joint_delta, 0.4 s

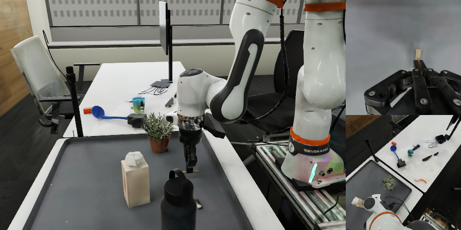R joints -22 4 18 -156 -4 161 1, 400 -18 44, -1 0 -100, 1 100 0, 6. Camera 550 759 593, -11 -91 -40, -99 12 0

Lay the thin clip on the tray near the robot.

R491501506500500504492494
